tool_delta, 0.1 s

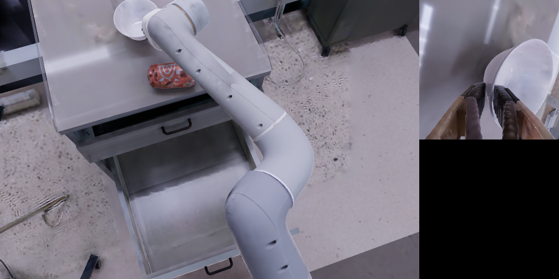R -164 769 607, -40 77 50, -48 -64 60, 8. Camera 829, 0 93 36, 100 0 0

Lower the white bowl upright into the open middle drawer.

R499503462501500500492
